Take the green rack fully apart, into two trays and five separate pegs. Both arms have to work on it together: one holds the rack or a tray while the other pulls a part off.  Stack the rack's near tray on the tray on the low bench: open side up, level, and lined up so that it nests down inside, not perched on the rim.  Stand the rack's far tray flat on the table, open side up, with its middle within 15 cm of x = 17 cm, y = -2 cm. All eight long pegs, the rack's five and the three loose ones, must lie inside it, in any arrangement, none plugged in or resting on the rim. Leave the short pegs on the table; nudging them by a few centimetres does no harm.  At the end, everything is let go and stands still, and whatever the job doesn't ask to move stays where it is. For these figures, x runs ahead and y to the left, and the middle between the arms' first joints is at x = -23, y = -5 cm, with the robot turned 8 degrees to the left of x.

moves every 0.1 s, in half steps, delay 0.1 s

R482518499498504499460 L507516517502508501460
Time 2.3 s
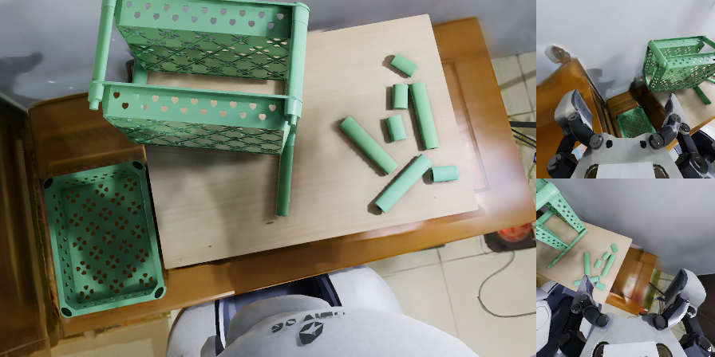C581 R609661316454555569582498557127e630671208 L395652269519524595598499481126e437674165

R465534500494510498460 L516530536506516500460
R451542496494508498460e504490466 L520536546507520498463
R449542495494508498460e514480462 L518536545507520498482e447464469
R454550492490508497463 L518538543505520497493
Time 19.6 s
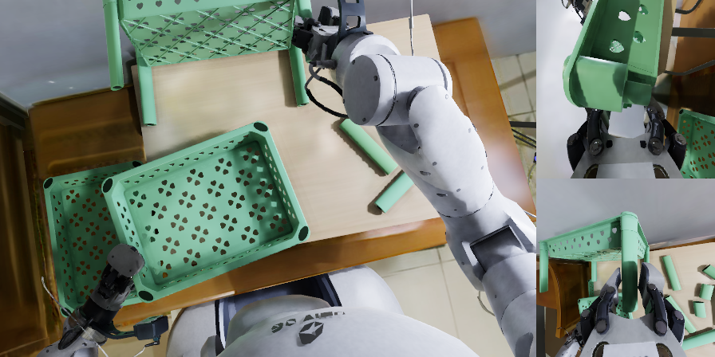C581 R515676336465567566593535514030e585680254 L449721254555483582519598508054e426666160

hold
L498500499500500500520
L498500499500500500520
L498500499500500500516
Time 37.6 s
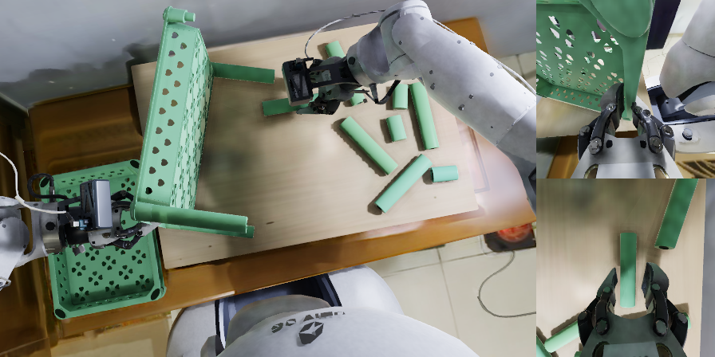C581 R515725321436575486480501598046e605655272 L465694264596523515515500401004e393631195

R500478500e512466514
R503456503
R483442514514510496500
R466444521523520494500
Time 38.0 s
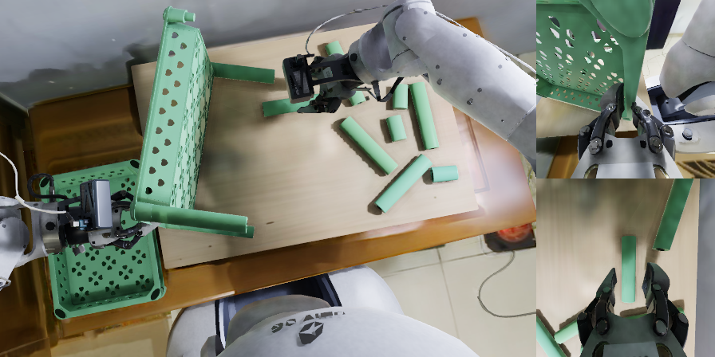C581 R514720322436576489482499598046e606651274 L465694264596523515515500401004e393631195

R444460519531526493500
R434478526540534491500
R430494516533528493500
R436508510525522493500
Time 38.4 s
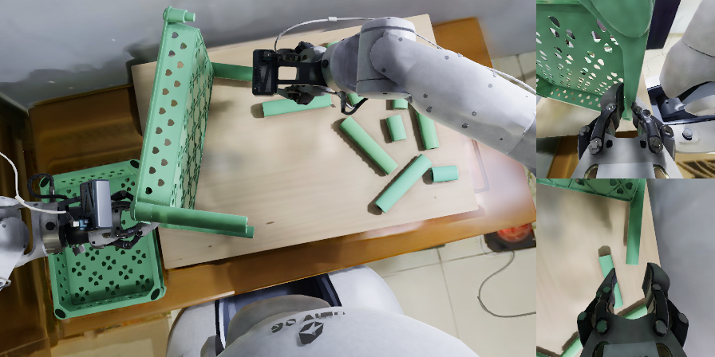C581 R504714329443579523504475597046e606651274 L465694264596523515515500401004e393631195

R452524513514512496500
R462534509504502499500
R480536517
R482530511
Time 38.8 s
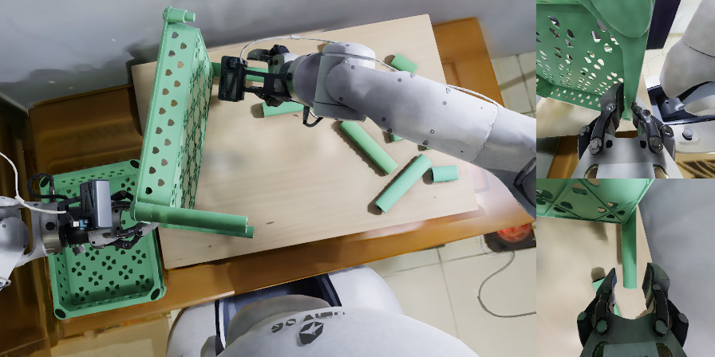C581 R495719332447577535511466593046e598655275 L465694264596523515515500401004e393631195

R492516506
R498506501
hold
hold
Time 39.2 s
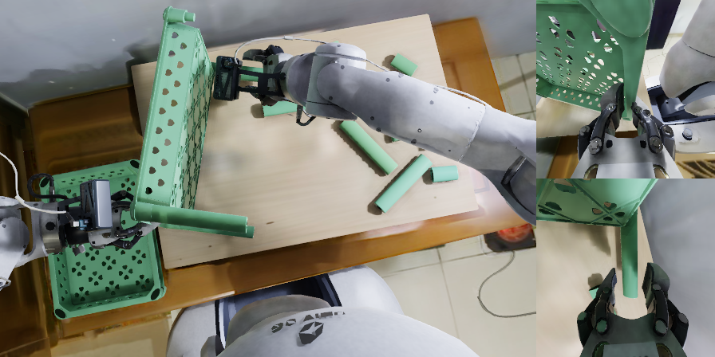C581 R494721333447578535511466593046e595656275 L465694264596523515515500401004e393631195

hold
R500502500500500500460
R500500500500500500460
R500500500500500500468
R500500500500500500472
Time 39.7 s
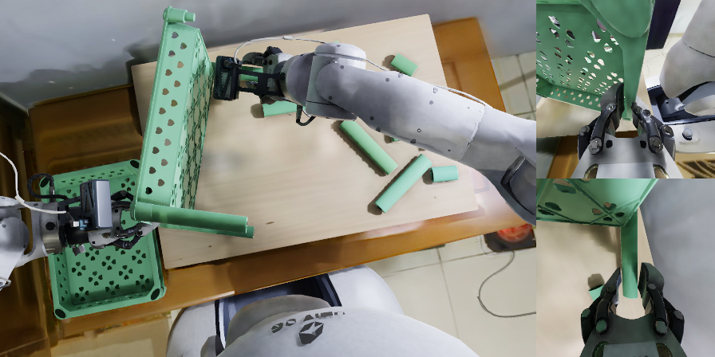C581 R493721333447578535511466593029e595656275 L465694264596523515515500401004e393631195

R518500497500500500472
R533500495500500500472
R543502496
R546502499
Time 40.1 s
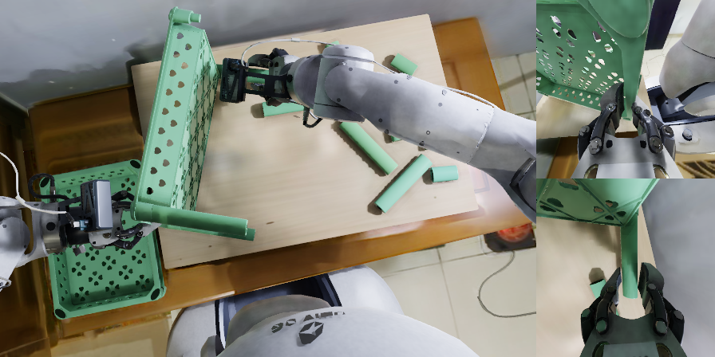C581 R497721332447577534511466593029e599655274 L465694264596523515515500401004e393631195

R549502502
R553500506 L496502499
R547496504490494497490
R541492504482484497490
